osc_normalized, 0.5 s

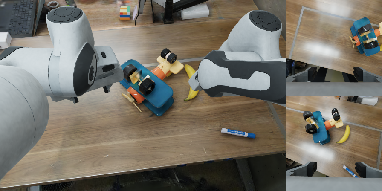R 451 -225 256, 19 10 -98, 31 -95 -4, 78. L 444 147 276, 2 -1 -100, 25 -97 2, 78. Camera 5 57 882, 56 -8 -82, -14 -99 0

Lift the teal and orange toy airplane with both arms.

[0.330, 0.055, -0.167, 0.062, -0.118, 0.201, -0.99, 0.333, -0.305, -0.076, -0.014, -0.002, 0.192, -1.00]
